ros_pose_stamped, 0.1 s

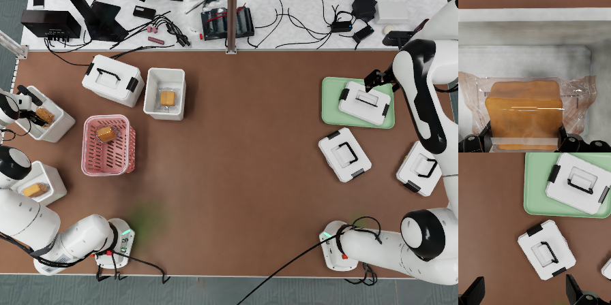R 528 -516 477, -7 -1 -100, 0 -100 1, 89. L 543 929 73, -1 -2 -100, -62 -79 2, 68. Camera 142 -3 1302, 19 0 -98, 1 -100 0
right_pose: {position: {x: 0.5281, y: -0.5156, z: 0.4772}, orientation: {x: 0.999, y: 0.001, z: -0.036, w: 0.007}}
right_gripper: {position: 0.0887}
left_pose: {position: {x: 0.5434, y: 0.9293, z: 0.0733}, orientation: {x: 0.945, y: -0.327, z: -0.003, w: 0.009}}
left_gripper: {position: 0.0681}

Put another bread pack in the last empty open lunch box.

right_pose: {position: {x: 0.5281, y: -0.5157, z: 0.4772}, orientation: {x: 0.999, y: 0.001, z: -0.036, w: 0.007}}
right_gripper: {position: 0.0888}
left_pose: {position: {x: 0.5508, y: 0.9355, z: 0.0545}, orientation: {x: 0.945, y: -0.326, z: 0.000, w: 0.002}}
left_gripper: {position: 0.0673}
